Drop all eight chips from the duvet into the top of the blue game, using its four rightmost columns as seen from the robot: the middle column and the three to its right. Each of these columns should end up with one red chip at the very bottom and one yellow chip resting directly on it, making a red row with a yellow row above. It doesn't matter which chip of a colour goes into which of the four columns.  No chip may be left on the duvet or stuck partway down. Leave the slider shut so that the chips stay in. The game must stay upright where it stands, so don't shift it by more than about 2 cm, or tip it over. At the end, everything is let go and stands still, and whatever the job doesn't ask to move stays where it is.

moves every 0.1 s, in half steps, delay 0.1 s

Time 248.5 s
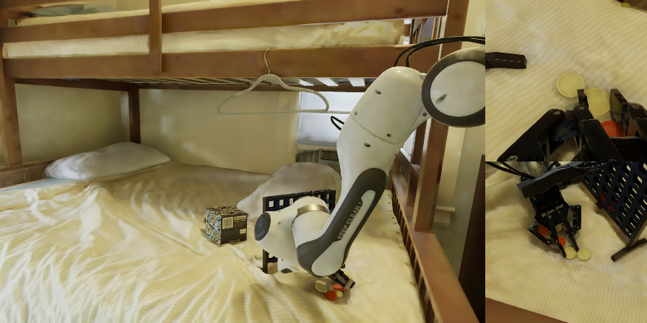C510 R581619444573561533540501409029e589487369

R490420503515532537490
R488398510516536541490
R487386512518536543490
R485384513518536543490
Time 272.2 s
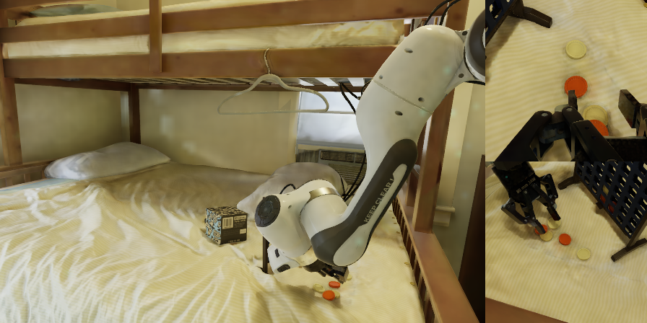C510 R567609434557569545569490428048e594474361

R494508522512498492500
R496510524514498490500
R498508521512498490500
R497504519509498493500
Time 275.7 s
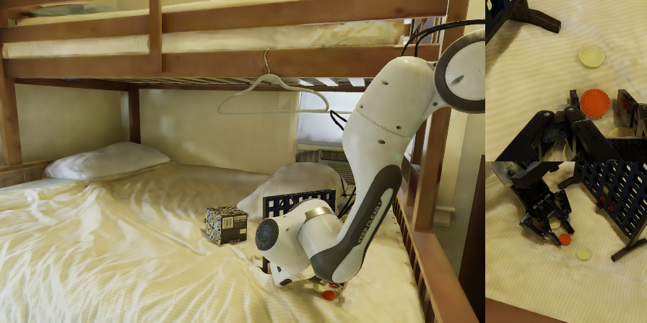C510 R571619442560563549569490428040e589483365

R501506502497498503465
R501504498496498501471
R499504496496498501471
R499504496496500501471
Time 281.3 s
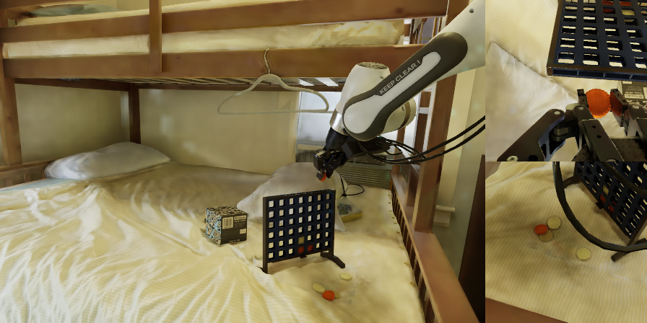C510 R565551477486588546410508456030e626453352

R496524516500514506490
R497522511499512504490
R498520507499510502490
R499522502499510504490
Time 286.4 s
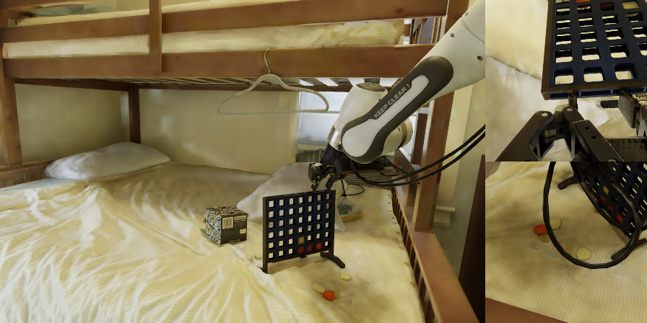C510 R564561480485586549405502468048e623456357

hold
hold
R499484498502490493493
R501468498504480486493
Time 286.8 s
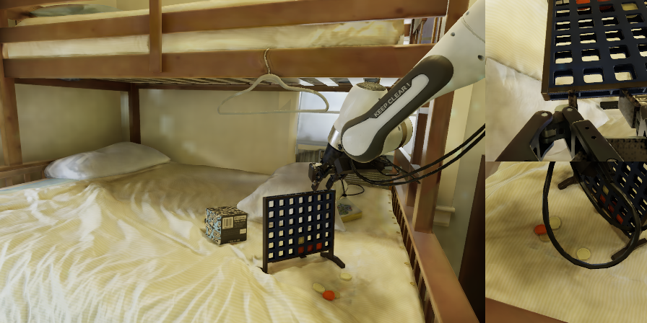C510 R564561479485586548406502467047e623455356

R503456489508470477495
R505452482510462470500
R508462471512458468500
R509476458511456466500
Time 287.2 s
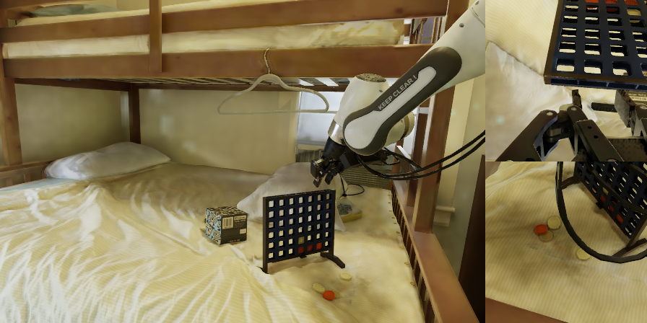C510 R564555478486586549412512454040e625454354

R509496450511456466500
R507508444511456466500
R503518445511454466500
R501522446513454465500
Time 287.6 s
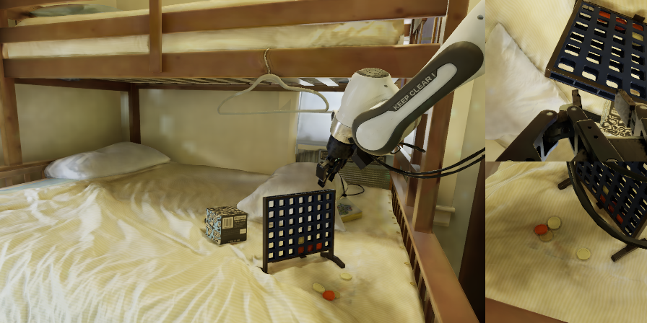C510 R565553472489586550426527439040e627451350

R499524451513454465500
R497526453514454467500
R496526455512454470500
R494528458512454470500
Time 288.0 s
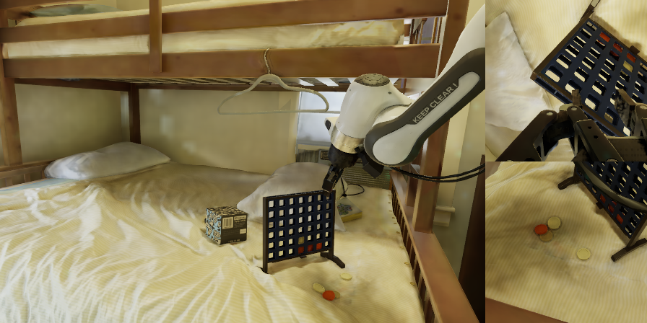C510 R566558464494585553451543425040e629450347

R493528458512452470500
R491530459513452472500
R489532460513452472500
R487534462513452472500
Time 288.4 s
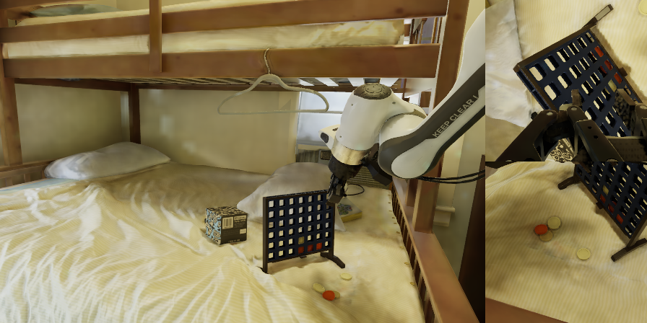C510 R566563458497583556477554419040e629450345

R487534462513452472500
R485534461511452472500
R483538461511452472500
R481540462509452473500
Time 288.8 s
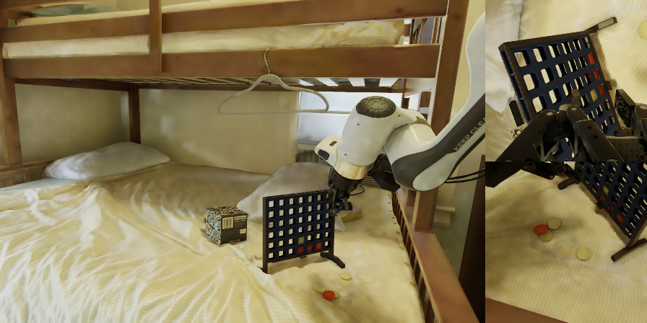C510 R566568452498580560506560420040e629450345

R482542464509452473500
R482546466508452471500
R483550467508452471500
R483554467508452469500
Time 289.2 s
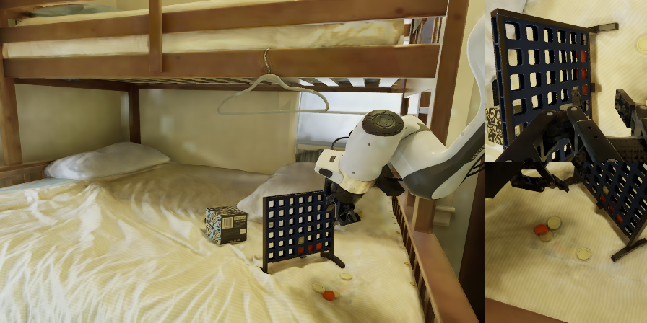C510 R565572447497577563534561428040e628450345

R481556470508452469500
R481558470508454469500
R481558470507454467500
R481560470507454467500
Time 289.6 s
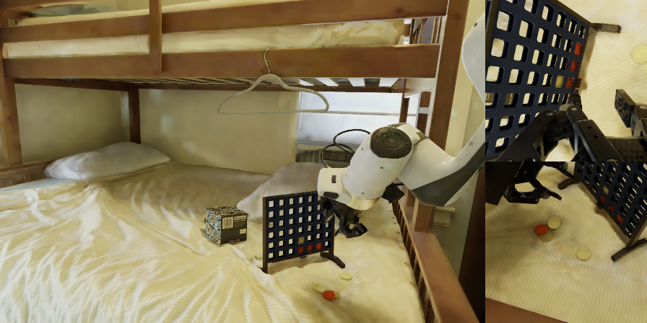C510 R564578442494575566558556441040e626450346

R481560470507452467500
R482562472507452467500
R482562472507452467500
R482564474507454467500
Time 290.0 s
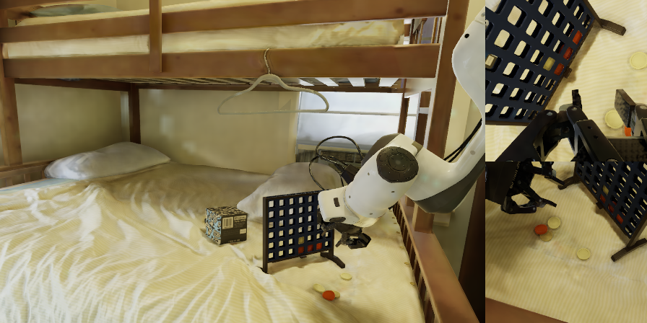C510 R563585439492573568579546460040e622452348

R482566474507454467500
R482566474507452467500
R482568474507452467500
R485570475507452467500
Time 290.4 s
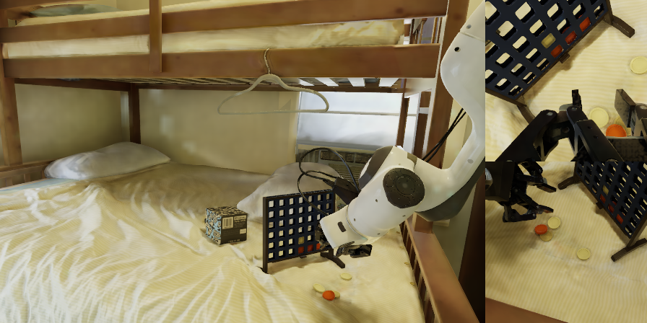C510 R562591436489571570593533481040e619454350

R485572477505454467500
R485572477505454467500
R487558483502466477500
R488554487501470481500
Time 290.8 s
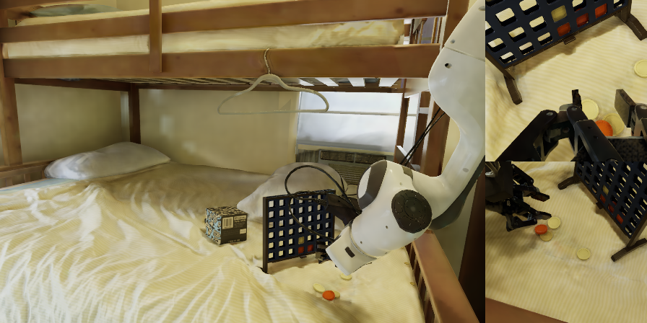C510 R561598433486569571598517503040e615456352

R487550489501474483500
R487548491501476483500
R487544491501480487500
R486544494497482490500
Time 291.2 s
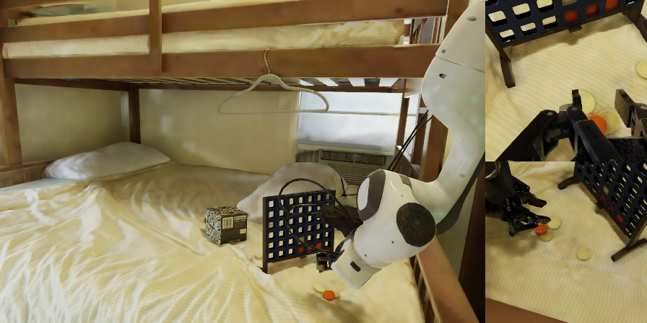C510 R561603432484569571599508514040e612458354

R486542496498484492500
R489542497498486492500
R488544495498486492500
R490540494496488495500
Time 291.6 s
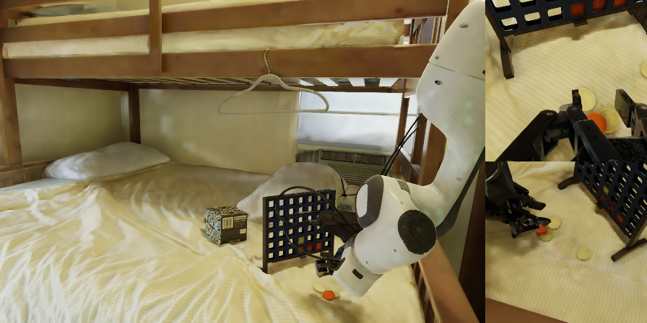C510 R561605432483568571598504520040e610460355

R488536495495492497500
R490530494495494497500
R490526494496494499500
R490524494496494499500
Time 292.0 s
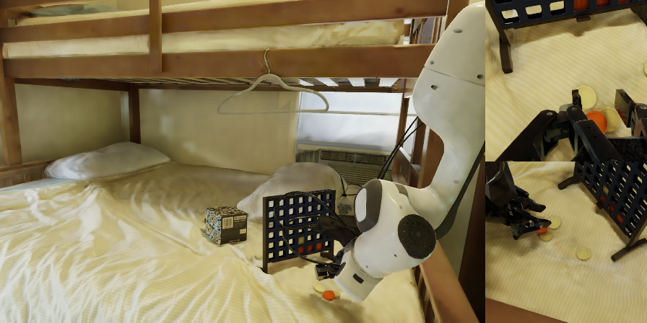C510 R560607432483569571597502522040e609461356

R490522494496496499500
R492522494
R495518495
R498512499
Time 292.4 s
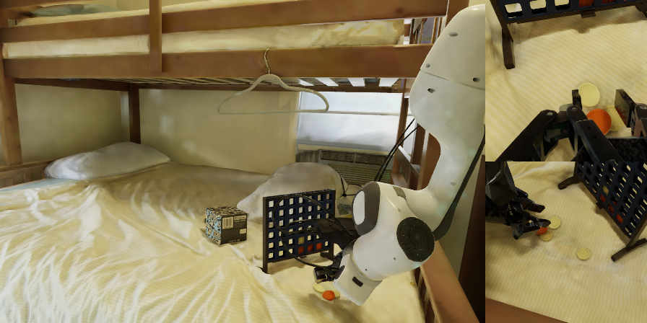C510 R559609431482569570597501524040e608462357

R502504499
hold
R502496499
R501494498
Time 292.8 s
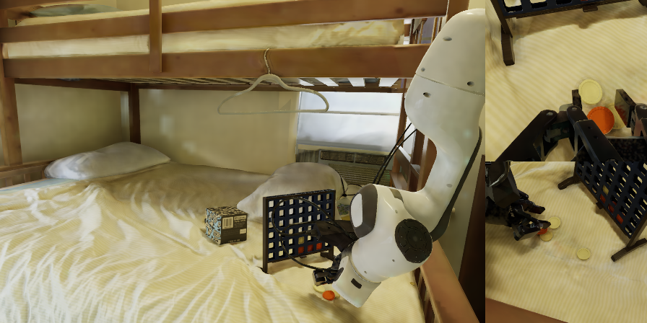C510 R559611431482570569597501524040e606463357

R499494498
R499494498
R499494498
R501494498
R501494498
R502494499
R500506508502486501500
R499518517503472503500
R503520518501476504500
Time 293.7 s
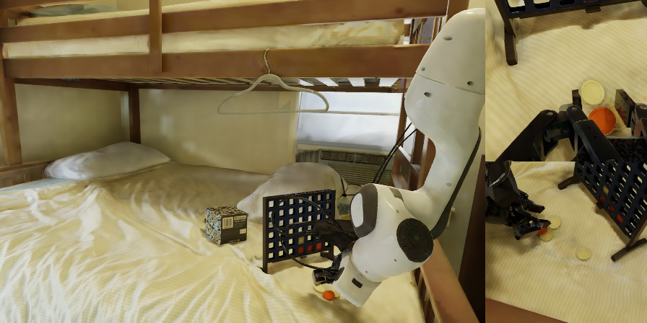C510 R558610431478569569596502528040e607463358

R505530524501488502500
R498536521
R487538520
R484540519
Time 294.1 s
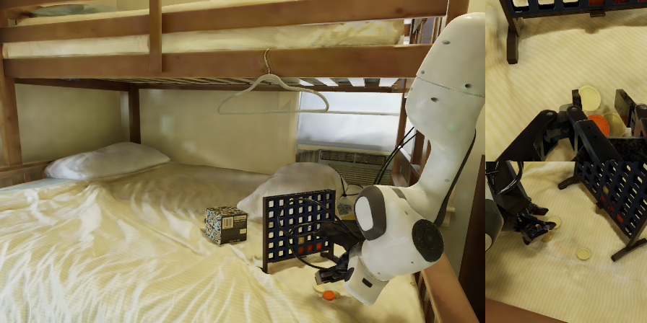C510 R559611434473569567594503535040e607464360

R486540518e492530540
R490540517e497530540
R492536517
R496534516
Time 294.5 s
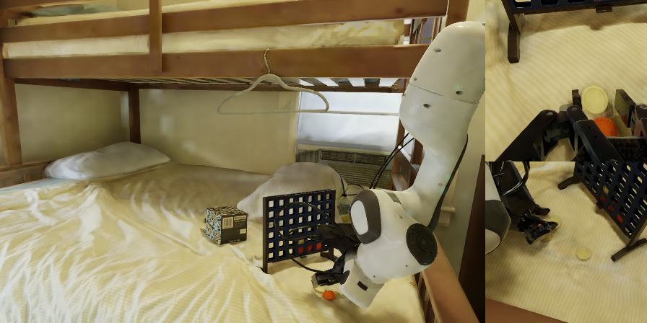C510 R558614435472569567593504535040e606466362

R496532514
R494526510
R494522510
R494518510
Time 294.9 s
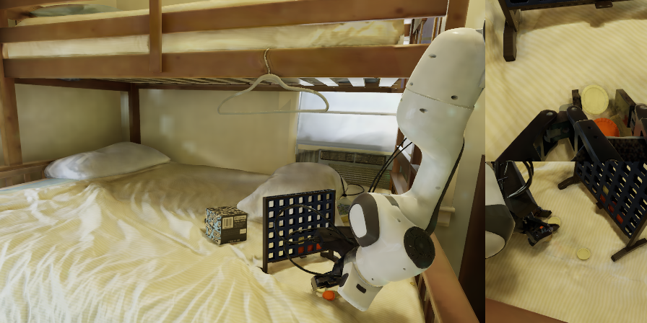C510 R558617436472569567594504535040e605467364

R496516509
R496516509502498499460
R496516509502498499460
R498516507502498499463
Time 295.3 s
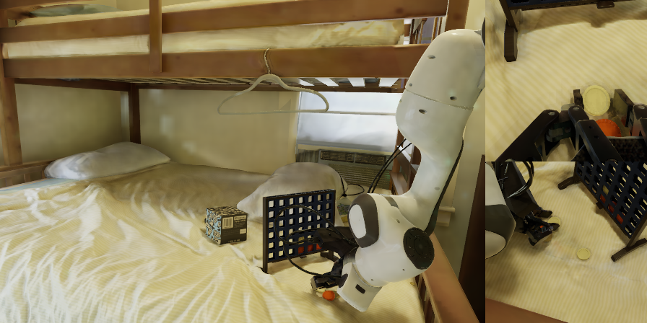C510 R557617436472569567593504536033e605468364

R500512506501500498472
R501510502499500498481
R506512498499500496490
R510514497
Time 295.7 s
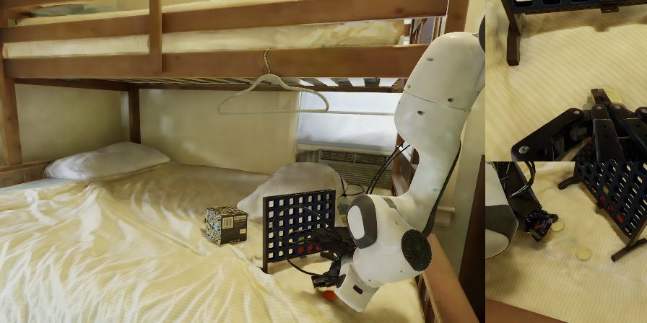C510 R556617437471568567593504536001e606468366

R507510496
R507508496
R507508496
R507508496
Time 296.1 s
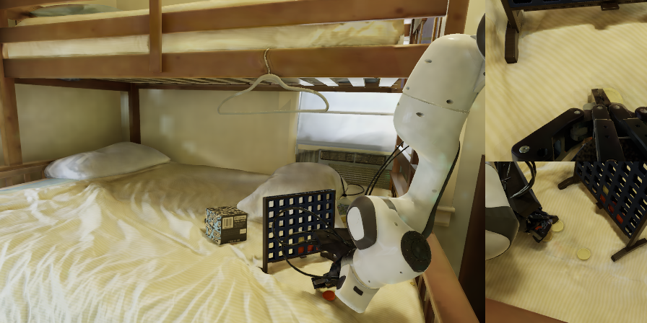C510 R556618437471568567593503537000e605469366

R507506496
R507506496
R507506496
R507506496
R507506496
R507506496
R505506496
R505506496
R505506496
R505506496
R505506496
R505506496
R505506496
R505506496
R505506496
R505506496498502501540
R505506496498502501540
R507506496498502501538
R507506496498502501529
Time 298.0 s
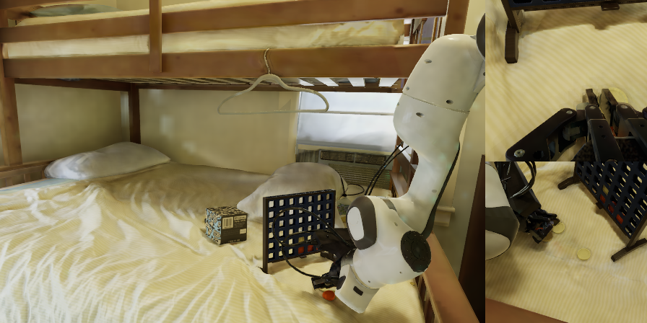C510 R556618437471568567593503537016e605469366

R509506495498502499520
R507506496498502499512
R507506494
R507506494
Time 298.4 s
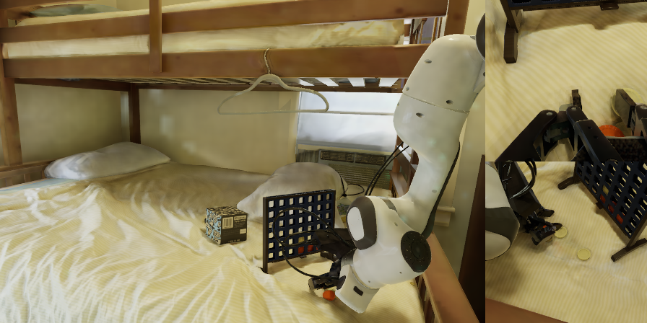C510 R557618438471568567593503537041e605469366

R505506495
R505506495
R505506495
R505506495
R505506495
R505506495
R507492490
R510478485
R515462473
R519448464
R522440452
R521432450
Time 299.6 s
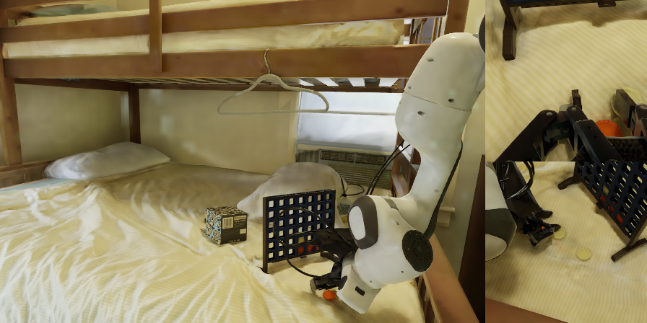C510 R558618436472569567593502536041e606468365

R512434461
R501436475
R493442483504498505500
R490450488504498505500
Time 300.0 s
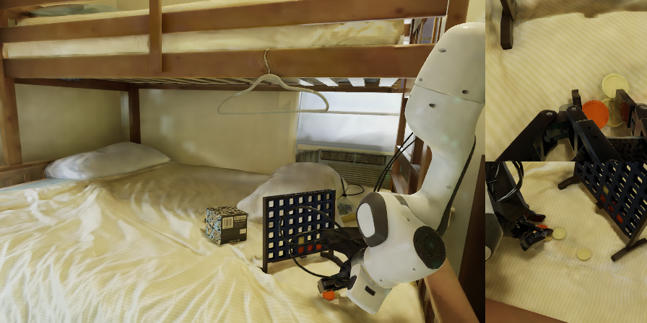C510 R561615432474570566594502535041e608465363

R489454491
R489456491
R488456493
R489462497
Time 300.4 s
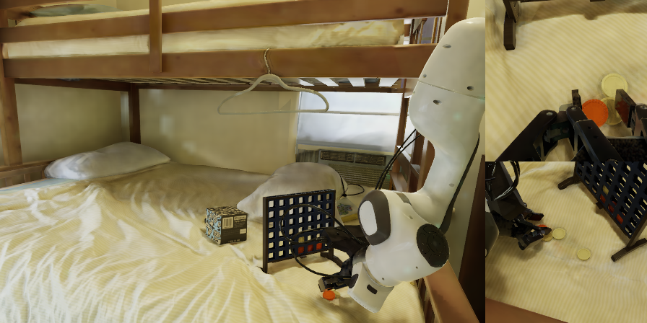C510 R561613430473570566593502536041e609463361

R494472500
R501486502
R503500503
R503508503
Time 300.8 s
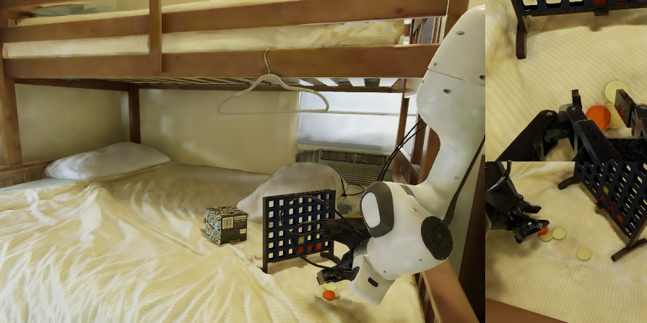C510 R560608430471569567593503537041e611460358

R501510504
R499510502
R497510503
R496510501
R497510503
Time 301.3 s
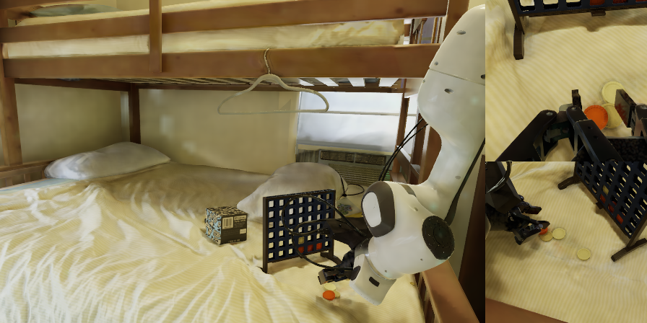C510 R560608430471569567593503536041e612460358

R497508503
R497506505
R495502505
R495500505
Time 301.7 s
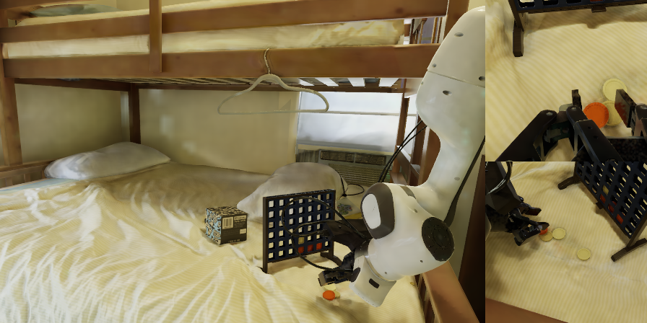C510 R560609430472569566593503536041e611461358

R497500503
hold
hold
hold
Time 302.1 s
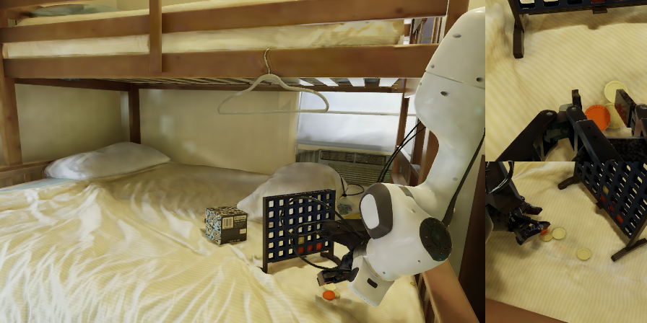C510 R560609430472569567593503536041e611461359

R506494500506510498500
R513488503509520495500
R519492503514524492500
R527496501516526491500
R526500497514516490500
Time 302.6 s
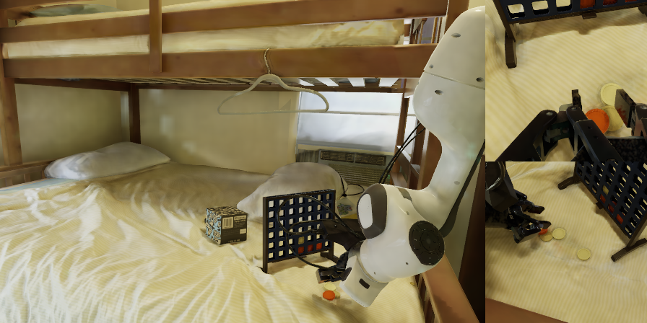C510 R560609431479567572597502526041e609461358

R529504498512516490500
R530506502512518490500
R528504505512516490500
R523508502512514490500
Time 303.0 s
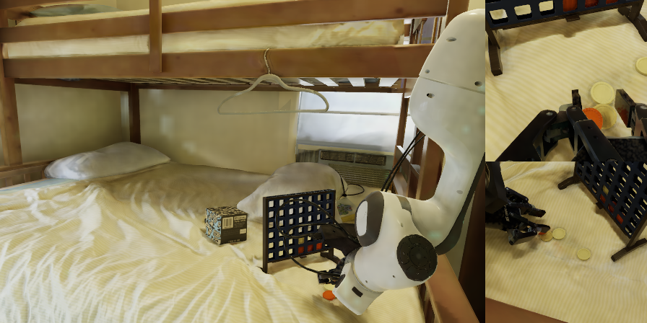C510 R563609431488563577599499516041e606462357

R521512500510514491500
R518512499508512492500
R514508498506506492500
R508502500504502493500
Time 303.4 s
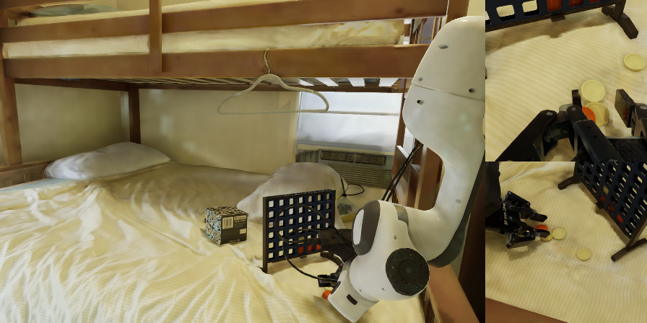C510 R565611431496560580600497508041e604464357

R505498503503500495500
R503496503
R503494503
R503494503
R502496501
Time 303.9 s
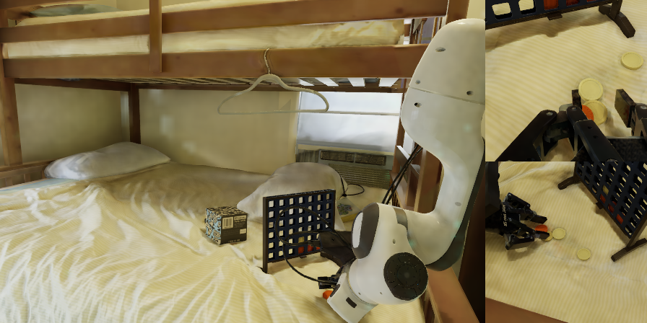C510 R566612431497559581600496507041e603464357

hold
hold
hold
hold
